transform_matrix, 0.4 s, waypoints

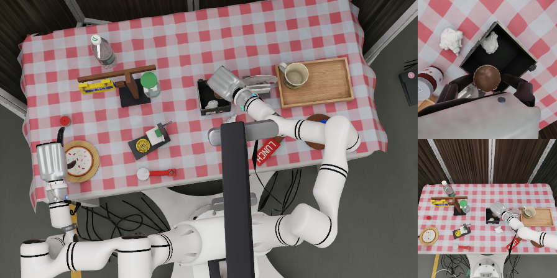R 475 -65 130, -1 0 -100, 74 67 -1, 41, tips 2 69 130, 4 131 137, -8 89 82, -26 88 79, -46 93 78. L 353 436 215, 53 -25 -81, 85 9 52, 103, tips -4 36 131, -5 155 139, 9 85 83, 27 86 78, 45 93 75. Camera 37 37 1814, 17 -2 -99, -14 -99 0
right matrix: -0.668 0.744 -0.007 0.475 0.744 0.668 -0.004 -0.065 0.002 -0.008 -1.000 0.130; gripper: 0.041; thumb: 0.002 0.069 0.130; index: 0.004 0.131 0.137; middle: -0.008 0.089 0.082; ring: -0.026 0.088 0.079; little: -0.046 0.093 0.078
left matrix: 0.060 0.847 0.528 0.353 0.965 0.086 -0.248 0.436 -0.256 0.524 -0.812 0.215; gripper: 0.103; thumb: -0.004 0.036 0.131; index: -0.005 0.155 0.139; middle: 0.009 0.085 0.083; ring: 0.027 0.086 0.078; little: 0.045 0.093 0.075

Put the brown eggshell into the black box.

right matrix: -0.693 0.721 0.002 0.480 0.721 0.693 0.003 -0.049 0.001 0.004 -1.000 0.078; gripper: 0.030
